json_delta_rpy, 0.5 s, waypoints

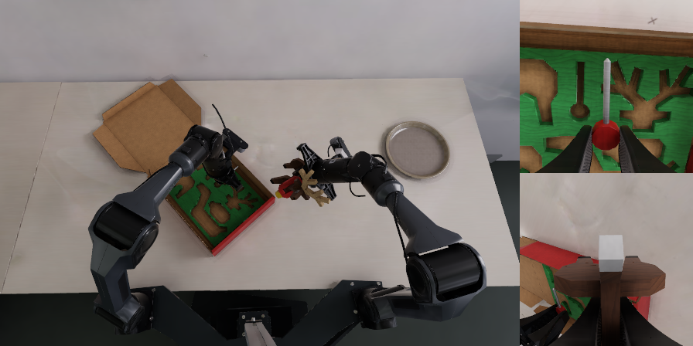R 327 -126 137, 27 53 -80, -66 -51 -55, 10. L 340 84 91, -1 -8 -100, -72 -69 6, 19. Camera 7 -11 956, 37 -1 -93, -2 -100 0

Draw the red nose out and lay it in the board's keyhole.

{"right": {"position": {"x": -75.6, "y": 23.4, "z": -3.9}, "rotation": {"roll": 0.8, "pitch": 19.6, "yaw": -9.5}, "grip": 0.00}, "left": {"position": {"x": 7.3, "y": 29.2, "z": -50.7}, "rotation": {"roll": 5.0, "pitch": -0.4, "yaw": -2.5}, "grip": 0.00}}
